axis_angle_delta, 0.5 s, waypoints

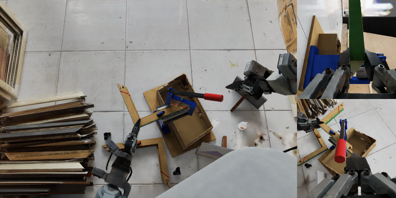R 304 -374 348, 51 41 -76, 62 -78 0, 0. L 406 -105 121, 64 -77 0, 0 0 100, 20. Camera 105 27 1190, 32 -18 -93, -50 -87 0

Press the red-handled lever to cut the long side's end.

right position: 0.1 1.8 -0.9; rotation: -0.47 0.05 -0.88 0.1
left position: -0.1 -0.1 -0.1; rotation: 0.50 -0.32 -0.80 0.7; gripper: 0.0
